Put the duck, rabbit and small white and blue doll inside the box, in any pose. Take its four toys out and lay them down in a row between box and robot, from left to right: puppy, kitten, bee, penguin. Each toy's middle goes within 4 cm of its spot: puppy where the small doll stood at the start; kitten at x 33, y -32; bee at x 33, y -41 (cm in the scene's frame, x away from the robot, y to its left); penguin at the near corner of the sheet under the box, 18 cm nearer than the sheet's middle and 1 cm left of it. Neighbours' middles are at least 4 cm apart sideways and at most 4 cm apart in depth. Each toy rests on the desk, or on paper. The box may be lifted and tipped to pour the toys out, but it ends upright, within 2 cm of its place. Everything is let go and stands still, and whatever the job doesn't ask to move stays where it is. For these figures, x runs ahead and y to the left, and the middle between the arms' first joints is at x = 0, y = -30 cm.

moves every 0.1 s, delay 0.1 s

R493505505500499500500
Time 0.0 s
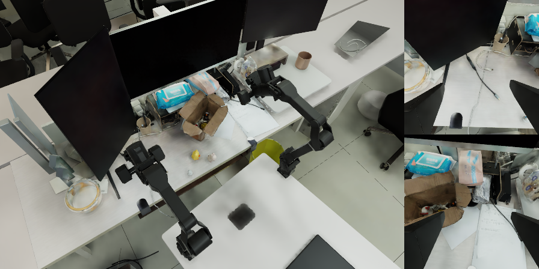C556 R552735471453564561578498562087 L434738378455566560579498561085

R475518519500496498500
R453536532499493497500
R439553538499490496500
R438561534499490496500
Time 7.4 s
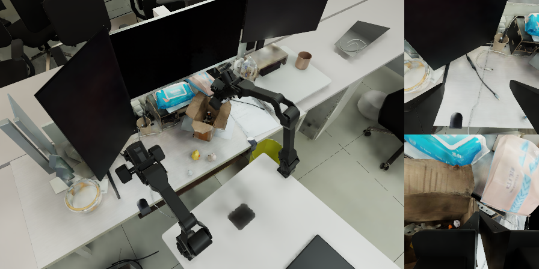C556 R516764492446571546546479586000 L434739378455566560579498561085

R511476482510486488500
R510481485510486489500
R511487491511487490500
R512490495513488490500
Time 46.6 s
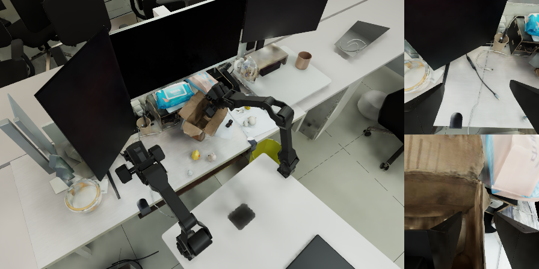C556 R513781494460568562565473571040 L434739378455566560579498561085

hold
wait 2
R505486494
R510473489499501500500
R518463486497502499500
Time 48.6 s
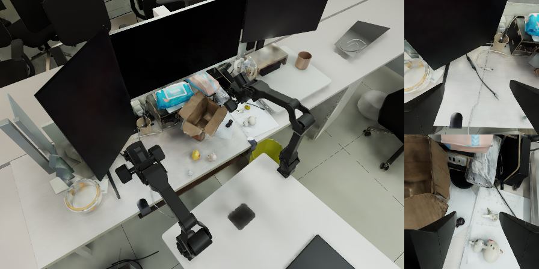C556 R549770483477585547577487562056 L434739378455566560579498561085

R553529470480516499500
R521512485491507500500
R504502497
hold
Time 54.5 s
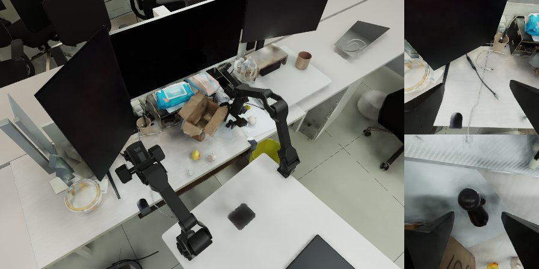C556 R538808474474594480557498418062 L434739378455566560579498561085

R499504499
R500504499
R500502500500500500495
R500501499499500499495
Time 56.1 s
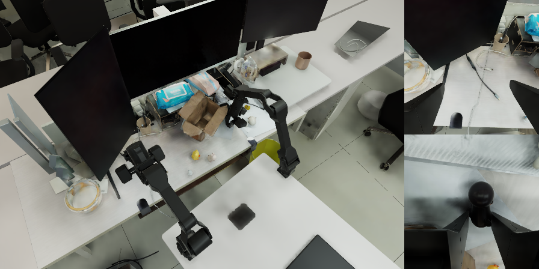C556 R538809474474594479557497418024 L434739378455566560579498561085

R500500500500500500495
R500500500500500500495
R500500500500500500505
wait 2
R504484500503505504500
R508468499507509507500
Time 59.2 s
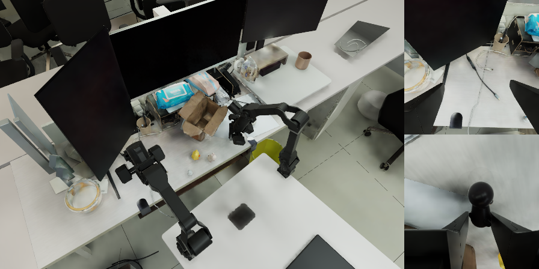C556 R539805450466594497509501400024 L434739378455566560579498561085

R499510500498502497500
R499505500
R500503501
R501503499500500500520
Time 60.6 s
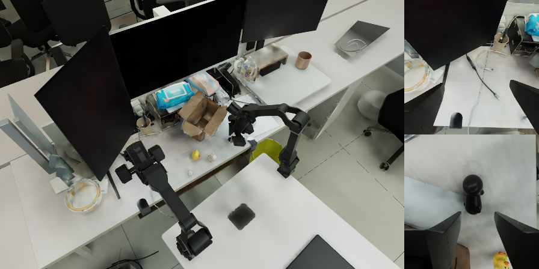C556 R540800446469595501517507402043 L434739378455566560579498561085

R503461463512487499500
R503461460512489498500
R502461458511491499500
R502462457510492499500
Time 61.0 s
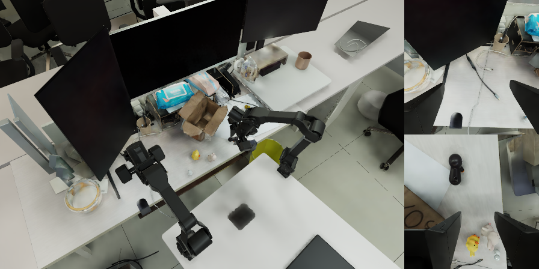C556 R540787432470595510532520407043 L434739378455566560579498561085

R502463456509492499506
R502464456509493499506
R501464456508494500510
R501464455508494499507
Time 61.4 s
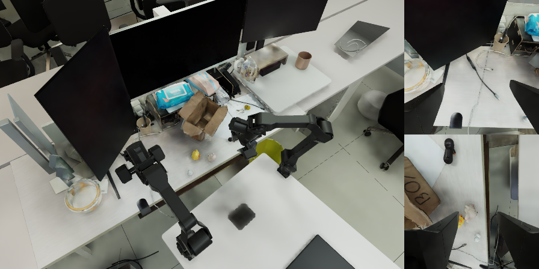C556 R541772415469593519542531415051 L434739378455566560579498561085

R501465455507494499512
R501465455507495499506
R500479473504497500500
R500493491
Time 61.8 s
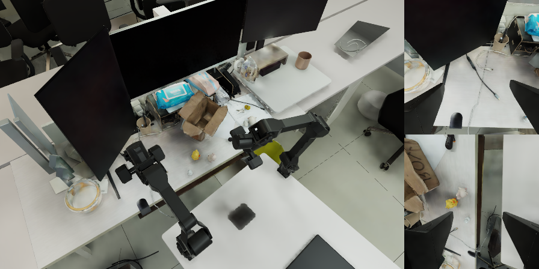C556 R541757396468591527548540422062 L434739378455566560579498561085

hold
hold
hold
hold
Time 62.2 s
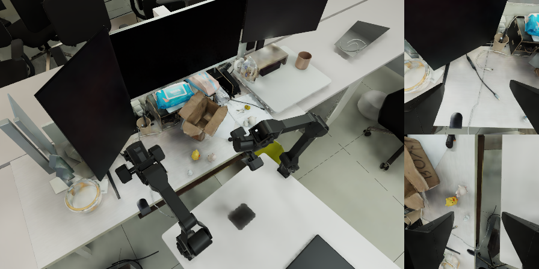C556 R541758397468591527549540422062 L434739378455566560579498561085

R498501501501499499500
R491504502503497496500
R483509504505494493500
R475514508507490490500
R469520512508488487500
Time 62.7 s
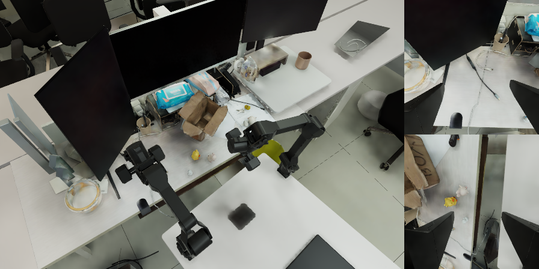C556 R535761398475592530558539429062 L434739378455566560579498561085

R466526516508486484500
R466531519507485482500
R467535522506484482500
R470536523505485483500
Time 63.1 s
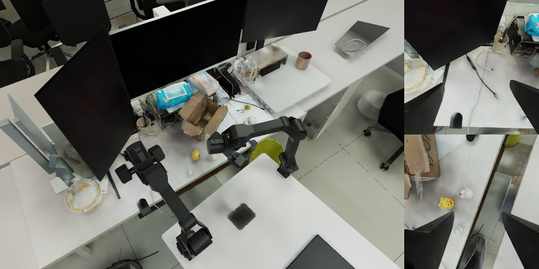C556 R521773406490593535579528446062 L434739378455566560579498561085

R475536522503486484500
R481533520502488486500
R486526516501491489500
R492516510501494494500
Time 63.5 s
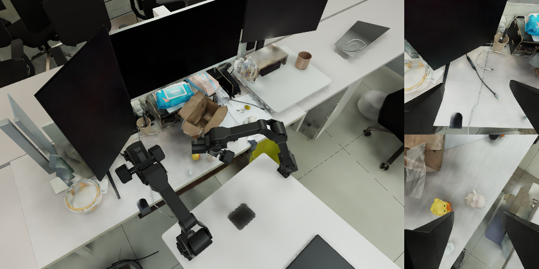C556 R514785413502593537590514460062 L434739378455566560579498561085

R497506504500498498500
hold
hold
hold
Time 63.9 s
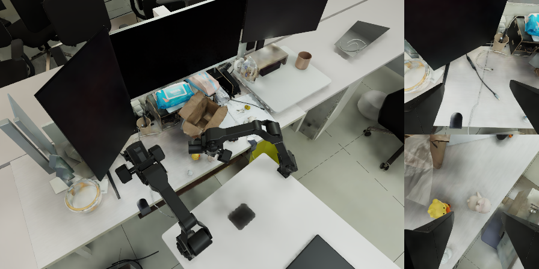C556 R512788415504593537592511463062 L434739378455566560579498561085

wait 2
R503504499
R505509498
R507511498
R504507499
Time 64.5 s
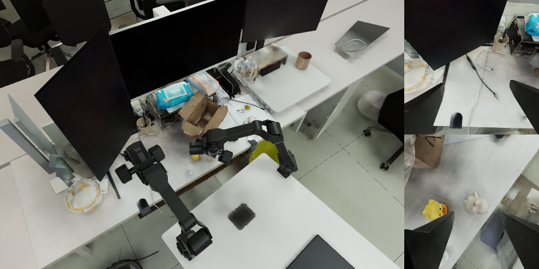C556 R514790414504593537592511463062 L434739378455566560579498561085

R503506500
R502507501
R503509502
R502508501
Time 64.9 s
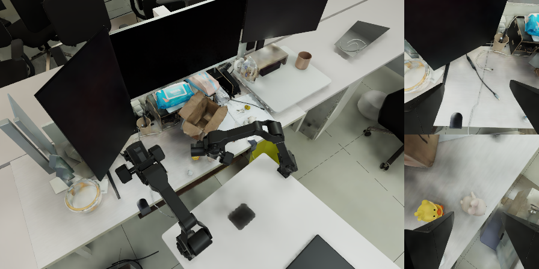C556 R515793414504593537592511462062 L434739378455566560579498561085

R502506501
R501505501
R500505502
R500505502
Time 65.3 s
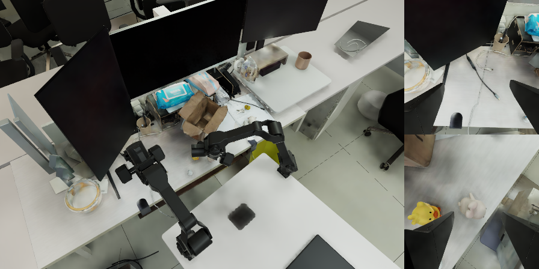C556 R515796415504593537592511462062 L434739378455566560579498561085

R501505502
R501505502
R501505502
R501505502
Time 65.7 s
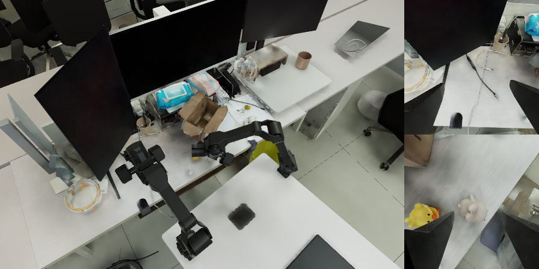C556 R515797416504593537592511462062 L434739378455566560579498561085

R500505501
R500504501
R500503501
R500503501
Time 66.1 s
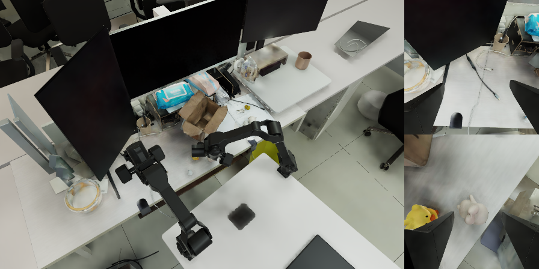C556 R515799416504593537592511462062 L434739378455566560579498561085

R501505502
R501505501
R501503500
R501503501
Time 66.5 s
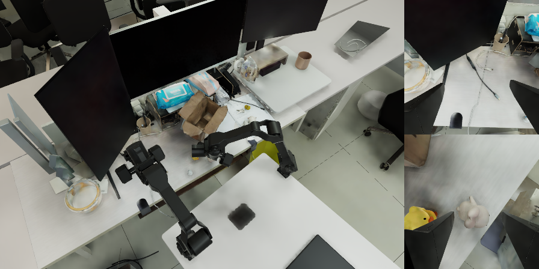C556 R515800417504593537592511462062 L434739378455566560579498561085

R501502501500499499495
R500501501500499499495
R501501500501500500490
R500500500500500500490
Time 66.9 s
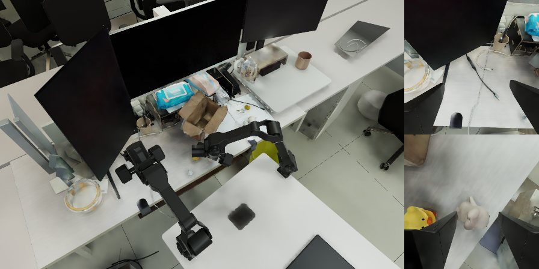C556 R516801417504593537592510463054 L434739378455566560579498561085

R500500500500500500495
R500500500500500500490
R500500500500500500490
R501500500500500500490
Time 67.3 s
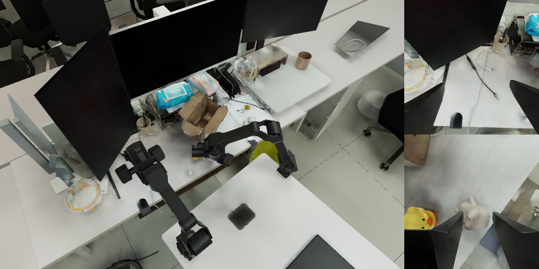C556 R516801417504593537592511463028 L434739378455566560579498561085

R500500500500500500490
R501501500500500500490
R500500500500500500490
R500500500500500500490
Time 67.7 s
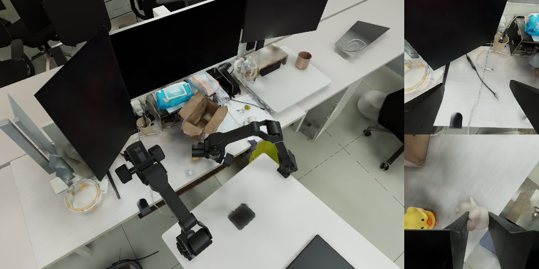C556 R516801417504593537592511463021 L434739378455566560579498561085

R499500500500500500490
R500500500500500500491
R500500500500500500495
R500500500500500500495
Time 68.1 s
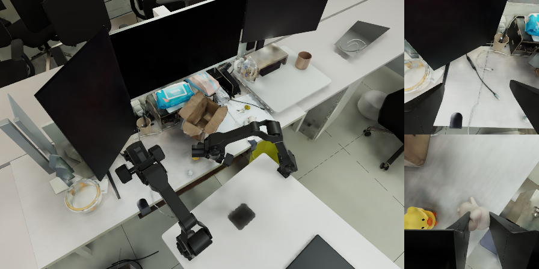C556 R516801417504593537592511463018 L434739378455566560579498561085

R500500500500500500495
R500500500500500500505
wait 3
R504484494501497504500
R508469488501494507500
R508455493501489509500
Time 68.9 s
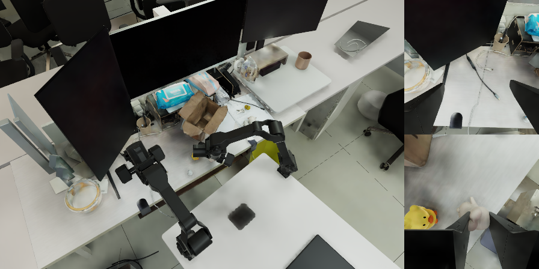C556 R517797416500593537593514465019 L434739378455566560579498561085

R507448502502484509500
R502446515504482508500
R499448522506482507500
R493453531507482505500
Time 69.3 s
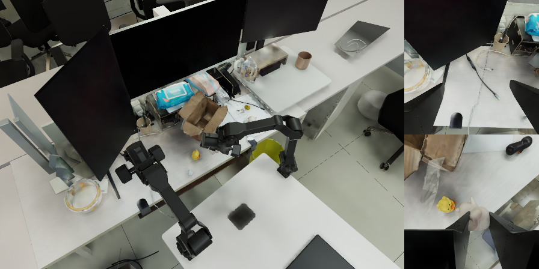C556 R518777418481590538596526486019 L434739378455566560579498561085

R490455536508482504500
R486460541509483501500
R484463544509483499500
R488477532506488498500
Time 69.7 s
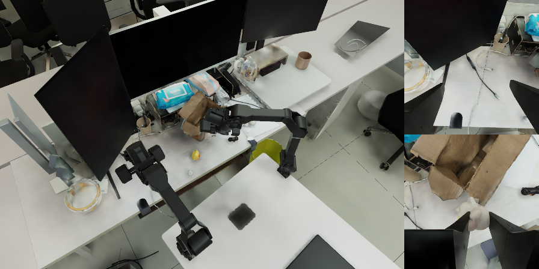C556 R514760433468585542595529512019 L434739378455566560579498561085

R493489519504493498500
R495495511502496498500
R495494512502496499500
R495494513502496498500
